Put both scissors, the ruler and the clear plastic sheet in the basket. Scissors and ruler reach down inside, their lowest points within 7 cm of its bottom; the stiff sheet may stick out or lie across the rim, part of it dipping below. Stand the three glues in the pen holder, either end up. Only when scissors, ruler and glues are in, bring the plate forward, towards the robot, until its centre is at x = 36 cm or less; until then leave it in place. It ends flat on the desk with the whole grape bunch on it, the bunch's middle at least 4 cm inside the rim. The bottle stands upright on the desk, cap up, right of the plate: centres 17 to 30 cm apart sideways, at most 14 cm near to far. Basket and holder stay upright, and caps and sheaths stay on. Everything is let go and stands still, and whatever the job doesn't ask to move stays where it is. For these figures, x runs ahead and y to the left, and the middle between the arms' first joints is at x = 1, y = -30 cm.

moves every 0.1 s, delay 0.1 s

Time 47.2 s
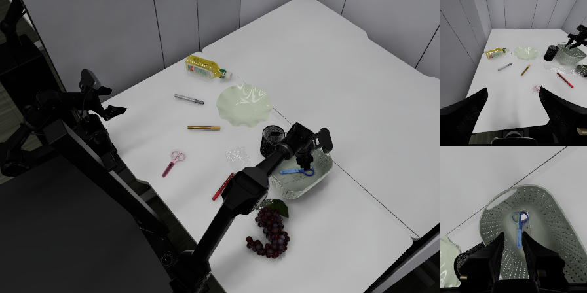C555 R574783435526593528515524404034 L414747468571553547556498418100

R452488505496491503500
R451492505496490503500
R451493505496490503500
R464494503498493502500
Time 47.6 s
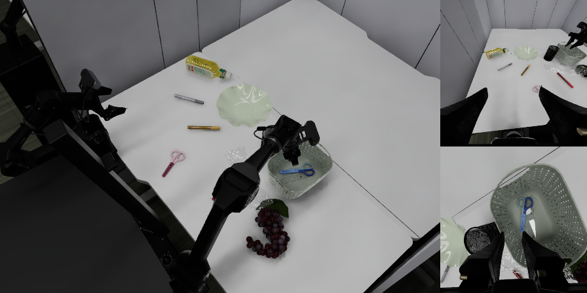C555 R560778436521594526523521405034 L414747468571553547556498418100

R464494503498492502500
R460494503498491502500
R455493504497490502500
R464494504498492502500
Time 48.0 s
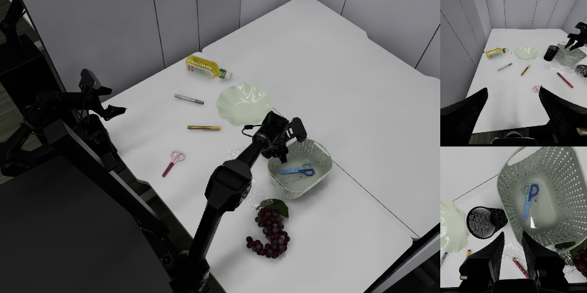C555 R551777437517595524528519406034 L414747468571553547556498418100

R462495504498491502500
R458496503498490502500
R454497502497489502500
R463497503498491502500
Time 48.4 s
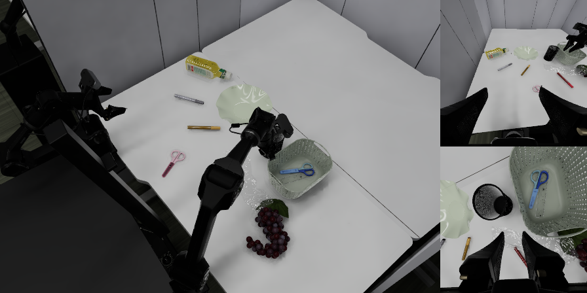C555 R537776438513596523537516409034 L414747468571553547556498418100

R462499503498491502500
R458500502497490502500
R453502501497489502500
R463501501498491502500
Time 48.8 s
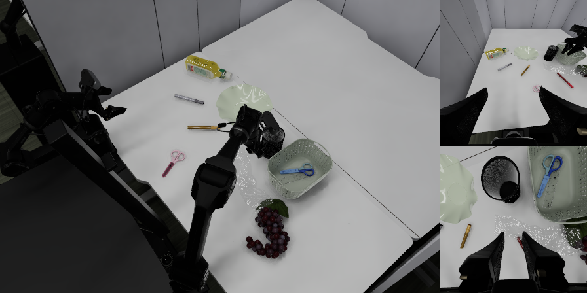C555 R526776439510597520545514412034 L414747468571553547556498418100

R463502502497491502500
R460504502497490502500
R455506501496488502500
R463505501497490502500
